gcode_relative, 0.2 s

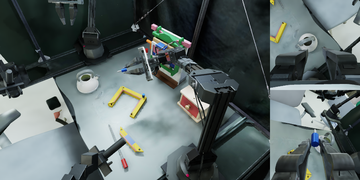R -24 -10 245, -83 46 -33, 26 83 50, 14. L -143 303 368, -33 -36 -87, -77 64 2, 28. Camera -311 -529 794, 35 55 -76, 84 -55 -1

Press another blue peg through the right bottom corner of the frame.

T1 G91 G1 X0.0 Y0.0 Z0.0 A0.0 B0.0 C0.0 S0.0
T2 G91 G1 X0.7 Y0.2 Z0.5 A0.0 B0.0 C0.0 S28.2
